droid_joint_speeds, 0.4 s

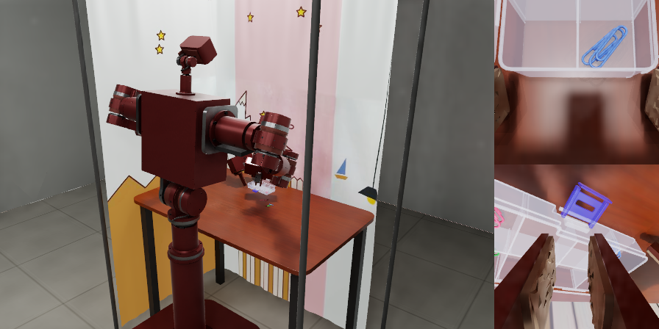R joints 161 -111 4 44 53 -56 45, 517 69 50, 32 34 -89, -45 88 17, 14. L joints 19 100 -65 -22 -50 78 81, 559 160 21, -2 -53 -85, -100 9 -3, 64. Camera -1024 -1142 861, 72 60 -34, 64 -77 0

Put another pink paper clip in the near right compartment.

[0.06, -0.14, 0.15, -0.27, 0.10, -0.72, 0.71, 0.81, 0.00, 0.00, 0.00, 0.00, 0.00, 0.00, 0.00, 0.31]
